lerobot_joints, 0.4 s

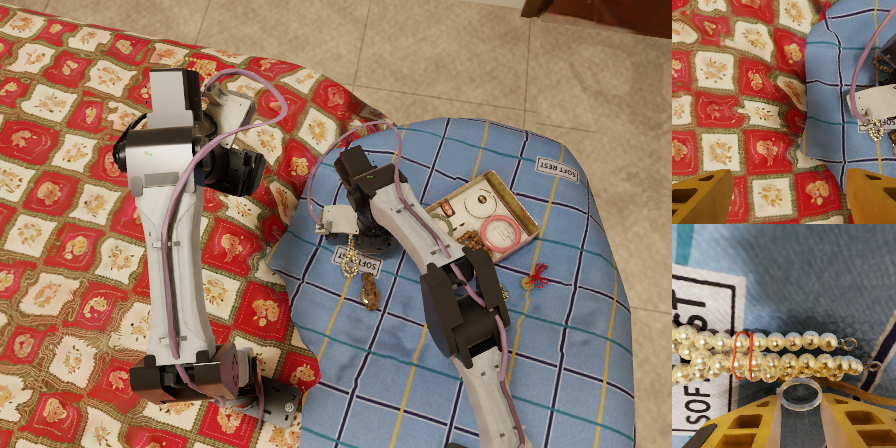R joints 45 140 115 -62 3 -60, 347 102 20, 6 -1 -100, 97 25 6, 21. L joints 24 80 103 -86 12 22, 271 311 322, 48 -2 -88, -2 -100 1, 58. Camera -68 33 1070, 37 13 -92, 32 -95 0
{"right_j1.pos": 44.7, "right_j2.pos": 140.4, "right_j3.pos": 114.8, "right_j4.pos": -62.3, "right_j5.pos": 2.9, "right_j6.pos": -59.9, "right_grip.pos": 22, "left_j1.pos": 23.7, "left_j2.pos": 80.1, "left_j3.pos": 102.7, "left_j4.pos": -86.4, "left_j5.pos": 11.9, "left_j6.pos": 21.7, "left_grip.pos": 62}

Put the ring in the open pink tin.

{"right_j1.pos": 44.0, "right_j2.pos": 139.5, "right_j3.pos": 120.4, "right_j4.pos": -70.3, "right_j5.pos": 1.3, "right_j6.pos": -58.2, "right_grip.pos": 19, "left_j1.pos": 23.7, "left_j2.pos": 80.1, "left_j3.pos": 102.7, "left_j4.pos": -86.4, "left_j5.pos": 11.9, "left_j6.pos": 21.7, "left_grip.pos": 61}
